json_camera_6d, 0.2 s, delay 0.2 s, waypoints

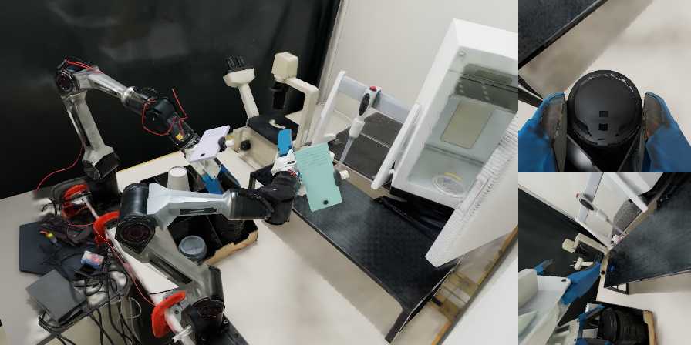R 94 -48 939, 29 -38 88, 29 91 29, 97. L -80 70 1028, 61 70 36, -19 58 -79, 83. Camera 847, 12 -79 -60
{"right": {"position": [0.094, -0.048, 0.939], "rotation": [0.912, -0.170, -0.374, 0.290, 0.911, 0.294], "gripper": 0.097}, "left": {"position": [-0.080, 0.070, 1.028], "rotation": [0.769, -0.413, -0.488, -0.193, 0.577, -0.794], "gripper": 0.083}}

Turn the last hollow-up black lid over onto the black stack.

{"right": {"position": [0.095, -0.049, 0.939], "rotation": [0.908, -0.170, -0.383, 0.293, 0.911, 0.290], "gripper": 0.096}, "left": {"position": [-0.084, 0.078, 1.032], "rotation": [0.771, -0.413, -0.484, -0.192, 0.574, -0.796], "gripper": 0.077}}
